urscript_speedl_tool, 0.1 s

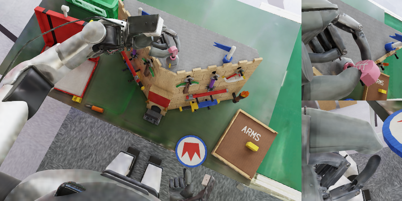R 142 976 -55, -26 -12 96, -3 99 11, 21, tips 97 98 121, 79 146 118, 44 105 59, 26 112 67, 5 111 69. L 65 594 288, 61 25 -75, -76 -7 -65, 13, tips 46 -116 132, 37 -148 129, 12 -108 69, -7 -113 76, -29 -111 74. Camera 974, 0 97 24, 100 0 0

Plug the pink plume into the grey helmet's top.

speedl(in_tool([0.000, 0.000, 0.000, 0.00, 0.00, 0.00]), a=5) # right
rq_move(205) # right
set_thumb([0.000, 0.000, 0.000]) # right
set_index([0.000, 0.000, 0.000]) # right
set_middle([0.000, 0.000, 0.000]) # right
set_ring([0.000, 0.000, 0.000]) # right
set_little([0.000, 0.000, 0.000]) # right
speedl(in_tool([-0.014, -0.001, 0.008, 0.00, 0.00, 0.00]), a=5) # left
rq_move(255) # left
set_thumb([0.000, 0.000, 0.000]) # left
set_index([0.000, 0.000, 0.000]) # left
set_middle([0.000, 0.000, 0.000]) # left
set_ring([0.000, 0.000, 0.000]) # left
set_little([0.000, 0.000, 0.000]) # left
